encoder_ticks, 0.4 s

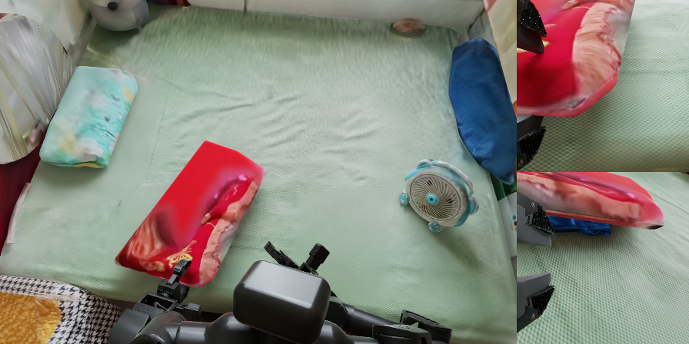R joints -13 -43 74 -121 -93 -26 -41, 326 3 119, 62 43 -65, -26 -68 -69, 33. L joints 64 29 15 -131 -56 -5 -23, 216 285 113, 64 -23 -74, -75 5 -66, 66. Camera 27 52 1344, 44 2 -90, 9 -100 2
1905,1560,2891,674,994,1755,1579,33,2773,2375,2222,556,1412,1986,1783,66

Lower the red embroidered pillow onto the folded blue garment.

1929,1488,2886,610,987,1744,1597,35,2706,2317,2098,681,1232,2027,1920,33
